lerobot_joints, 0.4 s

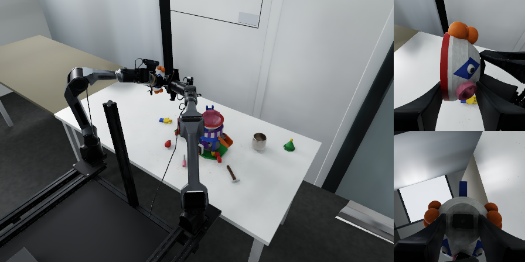R joints 39 139 -128 84 35 19, 449 217 271, 29 94 -16, -34 -6 -94, 45. L joints -33 85 -70 56 60 -77, 386 239 288, 70 41 -58, 44 -89 -9, 46. Camera -458 -636 948, 63 45 -63, 59 -81 1
{"right_j1.pos": 39.0, "right_j2.pos": 139.2, "right_j3.pos": -127.6, "right_j4.pos": 84.4, "right_j5.pos": 34.9, "right_j6.pos": 19.3, "right_grip.pos": 45, "left_j1.pos": -32.8, "left_j2.pos": 84.6, "left_j3.pos": -69.6, "left_j4.pos": 56.1, "left_j5.pos": 60.0, "left_j6.pos": -77.0, "left_grip.pos": 47}

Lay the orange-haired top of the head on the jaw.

{"right_j1.pos": 39.3, "right_j2.pos": 140.2, "right_j3.pos": -129.8, "right_j4.pos": 81.1, "right_j5.pos": 34.5, "right_j6.pos": 22.8, "right_grip.pos": 17, "left_j1.pos": -32.8, "left_j2.pos": 84.6, "left_j3.pos": -69.6, "left_j4.pos": 56.3, "left_j5.pos": 60.0, "left_j6.pos": -77.2, "left_grip.pos": 33}
